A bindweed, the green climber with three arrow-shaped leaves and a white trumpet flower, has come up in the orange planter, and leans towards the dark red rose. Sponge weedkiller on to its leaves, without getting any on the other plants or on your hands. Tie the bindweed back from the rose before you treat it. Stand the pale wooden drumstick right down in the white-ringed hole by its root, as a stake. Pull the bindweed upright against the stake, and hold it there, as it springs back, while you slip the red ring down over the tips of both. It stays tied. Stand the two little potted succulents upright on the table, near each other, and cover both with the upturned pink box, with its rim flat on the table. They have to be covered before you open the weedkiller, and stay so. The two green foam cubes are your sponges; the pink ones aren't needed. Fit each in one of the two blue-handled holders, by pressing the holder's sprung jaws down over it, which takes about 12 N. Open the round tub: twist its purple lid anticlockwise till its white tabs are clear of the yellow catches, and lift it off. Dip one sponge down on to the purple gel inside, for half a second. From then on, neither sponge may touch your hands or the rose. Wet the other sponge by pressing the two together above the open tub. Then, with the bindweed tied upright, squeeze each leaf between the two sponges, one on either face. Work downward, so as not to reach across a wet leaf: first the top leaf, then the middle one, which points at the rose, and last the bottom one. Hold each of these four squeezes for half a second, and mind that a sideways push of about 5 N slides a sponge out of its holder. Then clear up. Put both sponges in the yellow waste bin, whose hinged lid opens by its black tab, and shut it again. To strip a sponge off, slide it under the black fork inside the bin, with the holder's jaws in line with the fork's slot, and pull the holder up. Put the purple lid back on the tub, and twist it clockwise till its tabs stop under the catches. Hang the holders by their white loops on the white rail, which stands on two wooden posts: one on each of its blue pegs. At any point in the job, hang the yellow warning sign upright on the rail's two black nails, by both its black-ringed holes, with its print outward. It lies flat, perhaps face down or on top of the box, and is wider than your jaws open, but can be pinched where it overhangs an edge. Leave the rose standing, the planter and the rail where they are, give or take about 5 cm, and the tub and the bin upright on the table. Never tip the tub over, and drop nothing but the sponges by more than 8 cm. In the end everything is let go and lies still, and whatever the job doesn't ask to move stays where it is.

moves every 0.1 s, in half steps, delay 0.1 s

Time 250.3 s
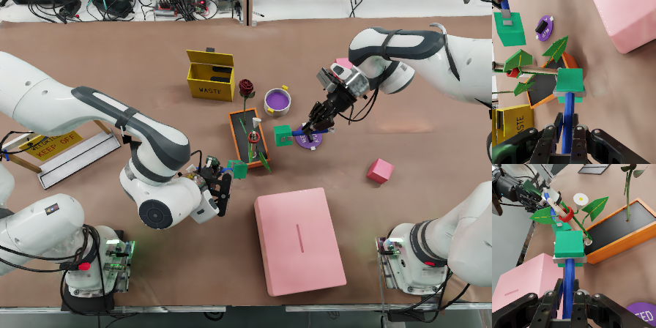C570 R548713354435563457497554584016e621594295 L478718325526581553479558421015e358619330

R525446480503526482490 L476458562503520529490
R523454487502526480490 L476456562504520530490
R519466492503522479490 L476458559503518529490e473488480
R514462491503522479490 L473454571504518530490e474486478
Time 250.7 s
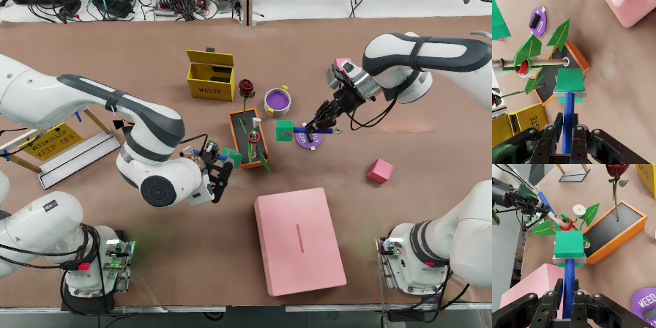C570 R549704352434568468517555582016e636589285 L476713334520583553460556427015e352618327

R511460494505524478490 L470452580505520532490
R510462497505522478490 L468454581507518531490
R510460497505522478490e542498447 L469454585507518531490
R512460498503524479490 L468454586507518531490
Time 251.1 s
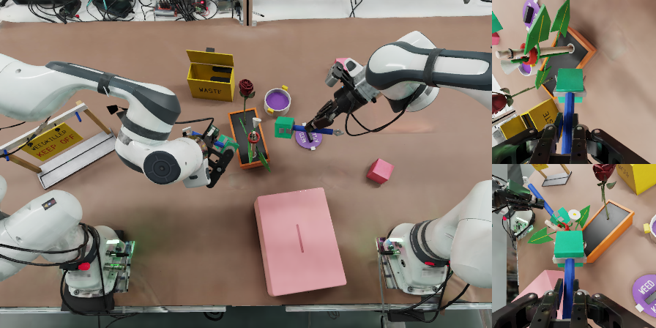C570 R547698350437574477534553578016e644588278 L473707345515583553445552434015e349618326

R515464503505524478490 L468454586507518533490
R515468506505524478490 L466454591507518533490e495476475
R515470506505524478490 L466454593507518533490e500474474
R512470505504526476490 L465456596508518532490
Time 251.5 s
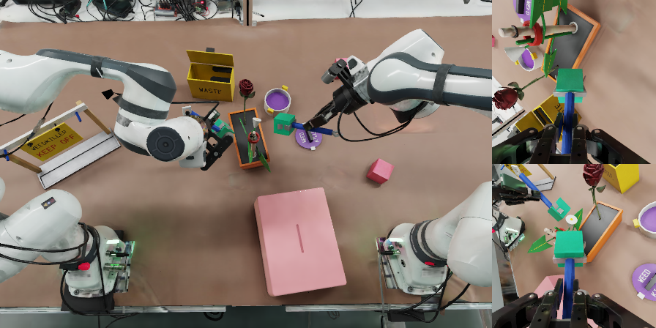C570 R546692348441579485550550571016e648588272 L471702357511583555431546444015e348617324

R515480509505516481490 L471468571505512525490
R515480509505516481490 L471472571505512525490
R515482511505518481490 L470474574503514526490
R513480513502522477490 L466472588503516529490
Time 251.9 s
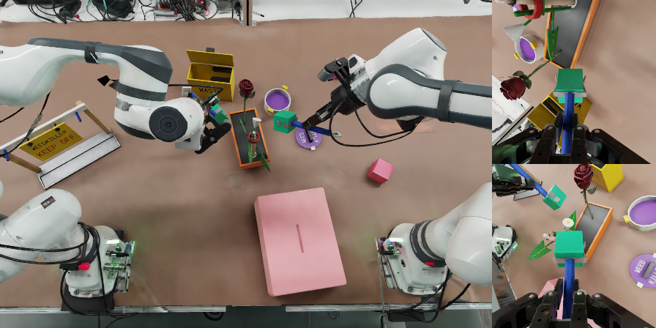C570 R544688347446583492562547563016e650588267 L469697369507581558421540453015e348615323

R513482513503516482490 L469476572503512523490
R510480512503518482490 L468476578503512523490e504484486
R508478516503520479490 L468476584505516525490e504484486
R505474519504524476490 L465474596507520528490
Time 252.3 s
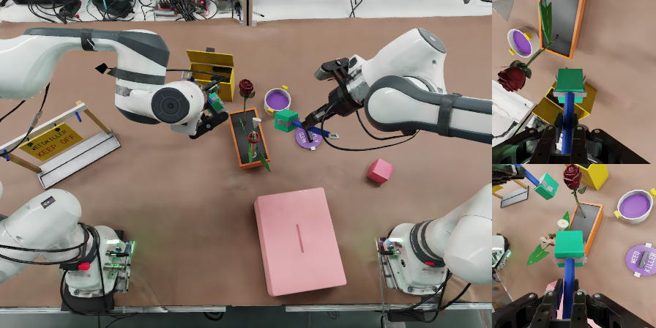C570 R544686346451587497572543554016e650588264 L467693379504580560413532462015e349614322

R505478519505516481490 L471480578507514521490
R504478517502516480490 L471480584507516521490
R505478519501520479490 L472482588508520522490
R507478518498524476490 L468484596509524524490
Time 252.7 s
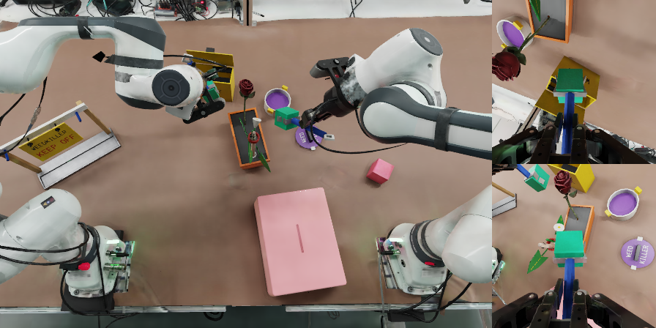C570 R542683345456590502581538545016e648588261 L465690390502578562407524472015e350613322

R503474516497526474490 L467488605509526524490
R501474517497528474490 L466494606509528526490e498502501
R502478519497526474490 L468498596506526523490e500504503
R499480521496530473490 L466510593509530524490
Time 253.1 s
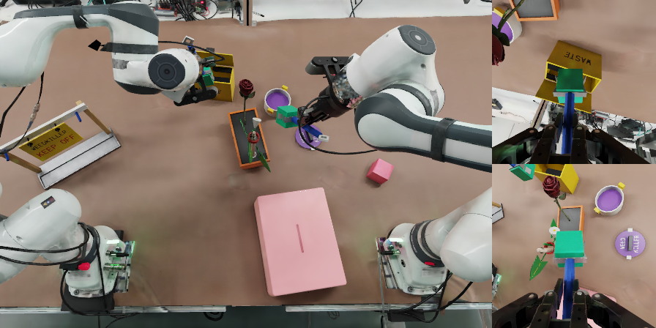C570 R540679344464593506590533530016e646588259 L462688403503576565402515487015e349614322

R496482524496534470490 L464520595510536525490
R497488528497526474490 L468522571507528521490
R491490530495528475490 L469548554504524517490
R491492533495530475490 L473568543503520513490
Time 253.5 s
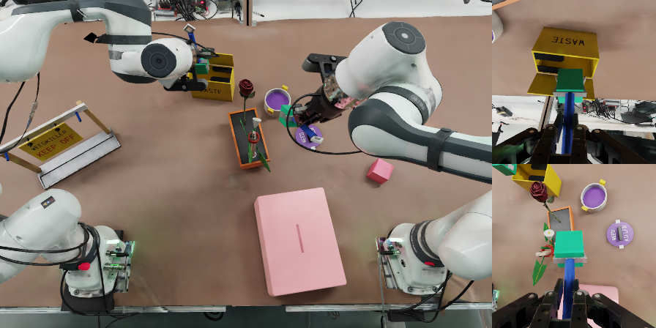C570 R538676342473596509596526513016e644588258 L459690415506573568400505504015e349615323

R494496536495526475490 L479570531502518509490
R490494535492530475490 L483558517498510507490e491524518
R484492534492536475490 L489538506497506503490e490520513
R482490535491544474490 L496522501
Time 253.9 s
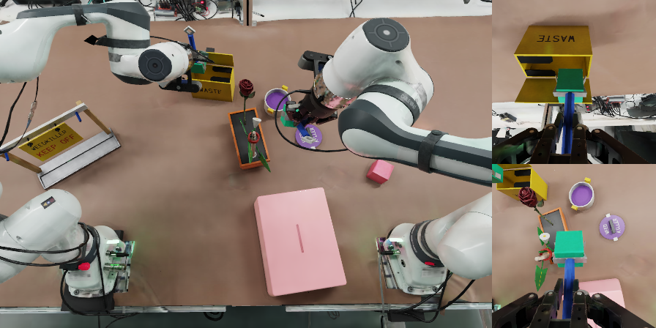C570 R536674341481598510598520495016e640588259 L457697420508571570401499512015e349617324

R478490533491546474490 L496516501
R477492535491548476490 L491516502
R477492538491548476490 L490518503
R478494539491550479490 L488518502
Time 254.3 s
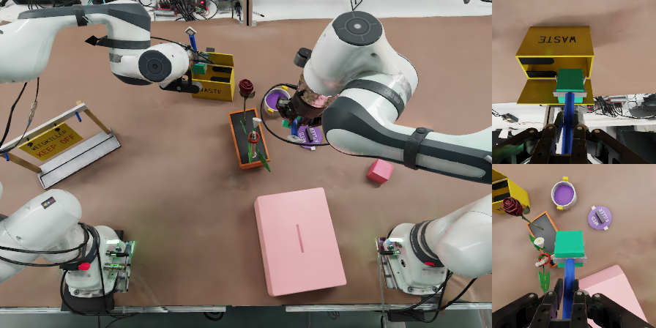C570 R532672339490599508595512470016e635588264 L458697420509571570401500513015e349617324

R479494541492550481490 L488518502
R478496542492550484490 L488518502
R479498541493550485490 L488518502
R489500543494534487490 L488518502
